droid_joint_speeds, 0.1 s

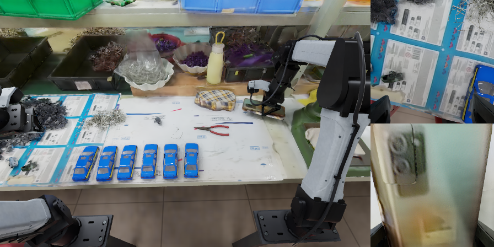R joints -7 124 101 -67 -5 -74, 415 -344 50, 1 8 -100, 93 -38 -3, 75. L joints 35 72 62 -62 7 19, 227 446 160, 33 8 -94, 26 -97 0, 73. Camera -79 0 549, 64 -2 -77, -3 -100 0

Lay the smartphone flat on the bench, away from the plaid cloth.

[0.00, 0.09, -0.31, 0.48, 0.01, 0.02, 0.65, 0.00, 0.00, 0.00, 0.00, 0.00, 0.00, 0.25]
